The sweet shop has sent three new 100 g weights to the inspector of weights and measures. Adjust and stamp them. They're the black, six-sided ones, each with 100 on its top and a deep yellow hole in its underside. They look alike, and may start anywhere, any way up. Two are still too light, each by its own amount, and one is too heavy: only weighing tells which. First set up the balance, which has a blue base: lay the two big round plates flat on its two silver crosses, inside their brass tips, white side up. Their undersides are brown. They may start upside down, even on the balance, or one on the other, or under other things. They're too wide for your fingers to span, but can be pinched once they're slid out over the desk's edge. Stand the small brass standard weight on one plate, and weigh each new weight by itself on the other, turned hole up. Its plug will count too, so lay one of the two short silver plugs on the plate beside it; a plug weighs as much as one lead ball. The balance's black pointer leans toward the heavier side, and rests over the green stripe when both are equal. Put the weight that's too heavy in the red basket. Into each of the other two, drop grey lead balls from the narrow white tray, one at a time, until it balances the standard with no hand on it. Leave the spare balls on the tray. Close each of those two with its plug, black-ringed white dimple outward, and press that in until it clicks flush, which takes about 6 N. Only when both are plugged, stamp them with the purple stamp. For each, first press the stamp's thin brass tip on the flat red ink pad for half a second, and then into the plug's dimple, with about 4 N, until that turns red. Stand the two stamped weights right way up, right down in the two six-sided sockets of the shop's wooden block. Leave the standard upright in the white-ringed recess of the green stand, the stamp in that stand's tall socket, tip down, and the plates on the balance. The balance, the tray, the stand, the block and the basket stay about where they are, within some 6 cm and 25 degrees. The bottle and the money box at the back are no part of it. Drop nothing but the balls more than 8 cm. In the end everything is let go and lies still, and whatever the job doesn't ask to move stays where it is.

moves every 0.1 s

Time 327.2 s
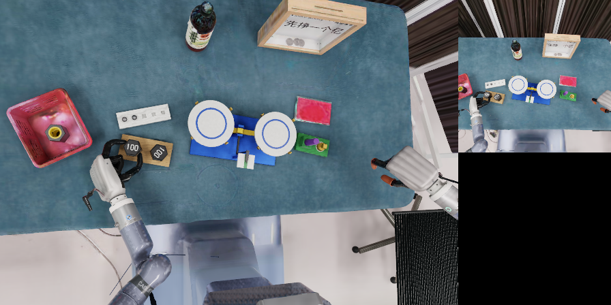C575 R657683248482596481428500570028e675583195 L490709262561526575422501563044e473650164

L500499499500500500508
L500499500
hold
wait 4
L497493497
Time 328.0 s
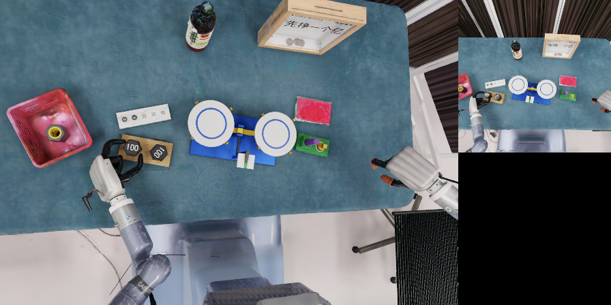C575 R657683248482596481428500570028e675583195 L490709262561526575422501563047e472649164

L495486494500501501500
L491483492500505504500
L490483491499508506500
L490487492499511509500
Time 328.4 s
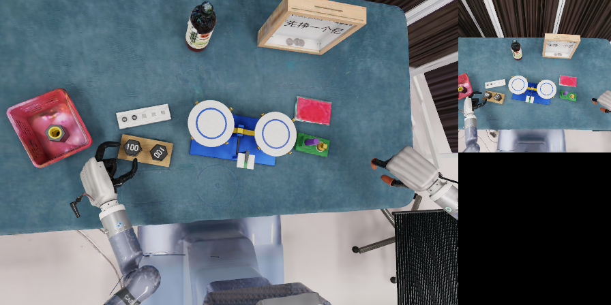C575 R657683248482596481428500570028e675583195 L487702259565531569428496569047e465643161

L493491494500514511500
L494493494500516512500
L494493494500516512500
L493494495499516513500
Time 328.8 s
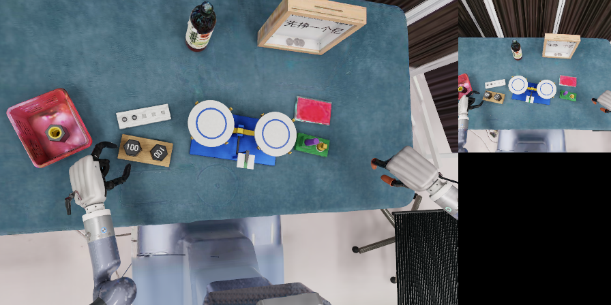C575 R657683248482596481428500570029e675583195 L484698256573543554447486583047e456633161

L493494495499516513500
L494494495500516512500
L494494495500516513500
L493494494499516513500
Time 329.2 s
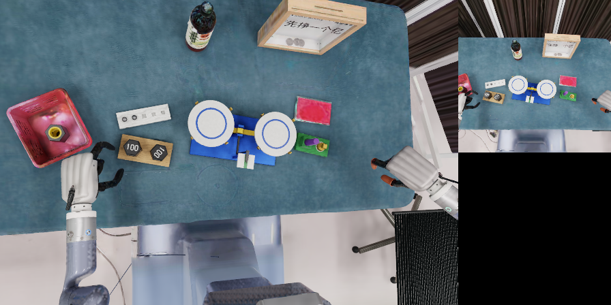C575 R657683248482596481428500570029e675583195 L482695254574556536470479593047e451622164

L493493495499516513500
L493494495500516513500
L493494495500516513500
L493494494499516513500
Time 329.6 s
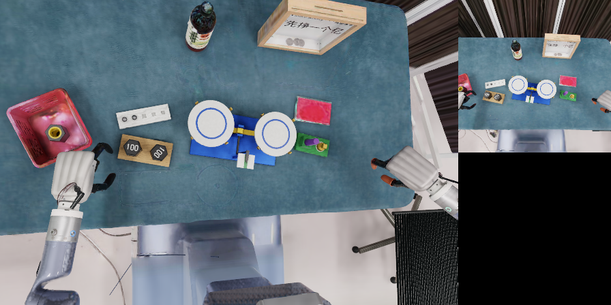C575 R657683248482596481428500570029e675583195 L479692252569569519496477597047e448612168

L493493495500516513500
L493494495500516513500e498480507
L493493495500515513500
L493493495500515513500
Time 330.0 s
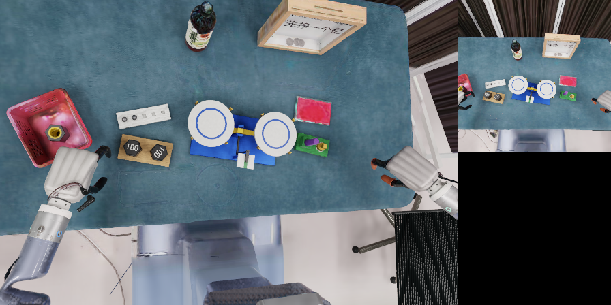C575 R657683248482596481428500570029e675583195 L477690249558581504522480596047e447603172

L493493495500516512500
L493493495500516513500
L493492496500516513500
L493492496500516512500
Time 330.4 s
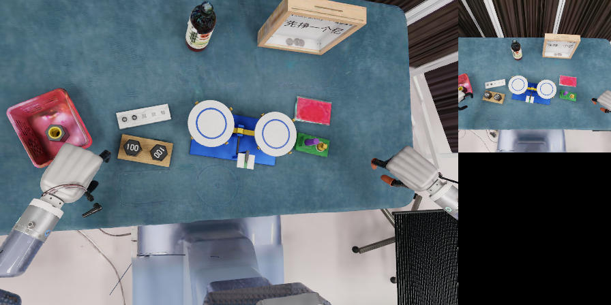C575 R657683248482596481428500570029e675583195 L474686247543590492546487588047e448594177

L493493495500516513500
L494493495500515512500
L494492496500515512500
L494494496500512510500
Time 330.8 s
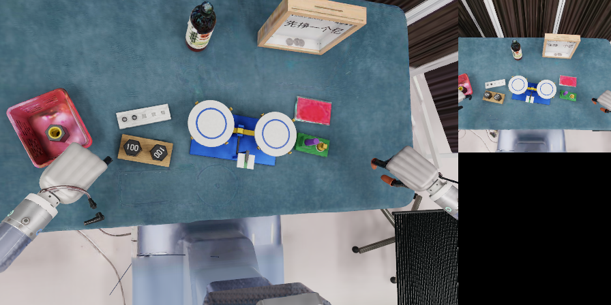C575 R657683248482596481428500570029e675583195 L472684245524596484565497576047e450588181

L496495497500510507500
L497498498499505504500
hold
hold
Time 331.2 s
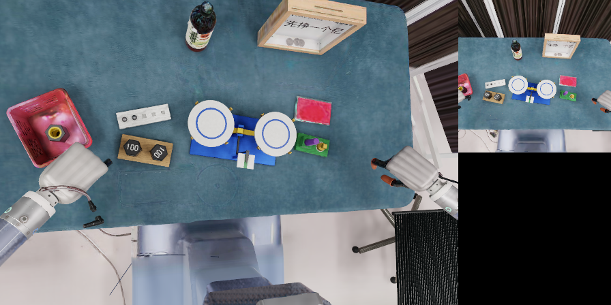C575 R657683248482596481428500570029e675583195 L471683245518597482570500572047e451586182

hold
hold
hold
hold
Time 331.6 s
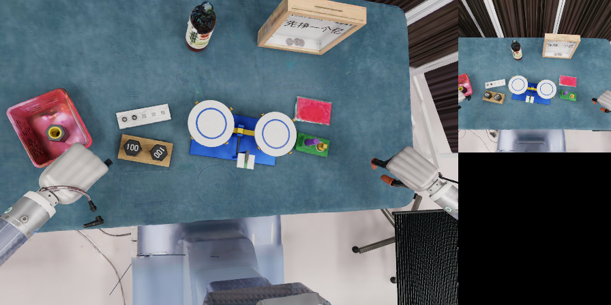C575 R657683248482596481428500570029e675583195 L471683245518597482570500572047e451586182

hold
hold
hold
hold
